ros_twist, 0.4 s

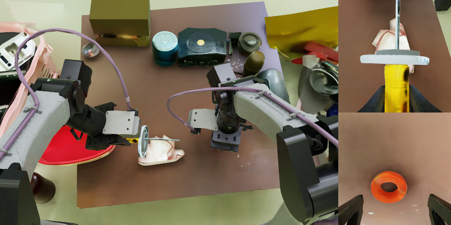R 280 -141 35, -1 -1 -100, 99 -17 -1, 66. L 245 105 119, -6 -59 -80, -100 8 1, 22. Camera -12 6 852, 40 0 -92, 0 -100 1

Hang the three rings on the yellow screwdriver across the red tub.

right_twist: {linear: {x: -0.023, y: -0.001, z: -0.023}, angular: {x: 0.00, y: 0.00, z: 0.00}}
right_gripper: {position: 0.065}
left_twist: {linear: {x: 0.000, y: 0.000, z: 0.000}, angular: {x: 0.00, y: 0.00, z: 0.00}}
left_gripper: {position: 0.000}
